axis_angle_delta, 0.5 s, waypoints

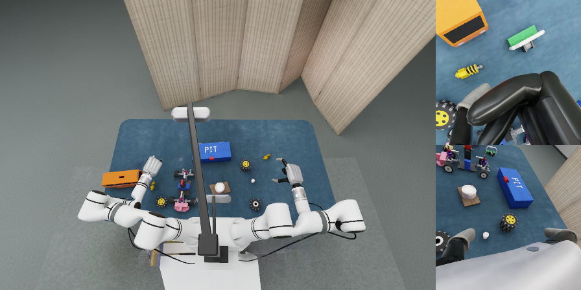R 308 -322 244, 42 72 -55, 90 -27 34, 98, tips -5 66 147, -11 154 152, -14 79 81, -30 80 71, -46 83 61. L 378 368 134, 23 9 -97, 90 -41 18, 52, tips 2 83 133, 19 130 150, 18 80 81, 34 81 71, 54 79 71. Camera -100 -13 1288, 48 0 -88, -2 -100 -1

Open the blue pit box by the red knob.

left position: 3.5 -20.1 0.1; rotation: 0.47 -0.38 -0.80 34.0; gripper: 5.0
